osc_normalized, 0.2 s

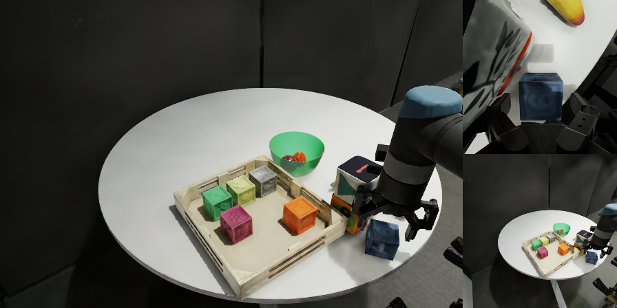R 384 41 55, 0 0 -100, -83 -56 0, 78. Camera 208 521 555, 69 -45 -57, -57 -82 -5

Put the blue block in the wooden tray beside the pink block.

[0.005, 0.002, -0.059, 0.000, 0.000, 0.000, -0.83]
